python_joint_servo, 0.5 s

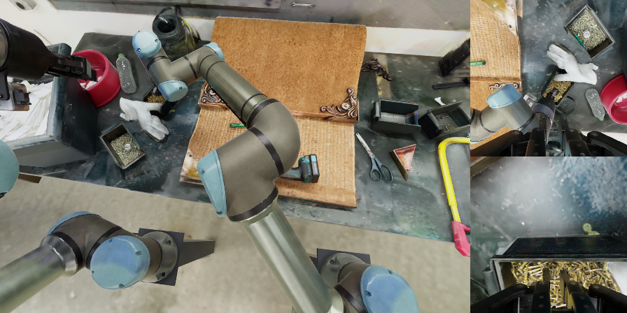R joints 129 -27 40 -122 -90 -21, 639 396 65, 24 22 -95, -86 50 -10, 14. L joints 73 -127 112 -104 -81 -14, 376 376 437, 50 1 -87, -1 100 1, 16. Camera 85 3 767, 36 9 -93, 11 -99 -6
right.servo_j([2.258, -0.474, 0.704, -2.137, -1.565, -0.363])
right.gripper.move(0.014)
left.servo_j([1.273, -2.218, 1.955, -1.822, -1.418, -0.243])
left.gripper.move(0.016)

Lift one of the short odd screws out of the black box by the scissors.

right.servo_j([2.258, -0.531, 0.556, -1.939, -1.565, -0.363])
right.gripper.move(0.015)
left.gripper.move(0.017)
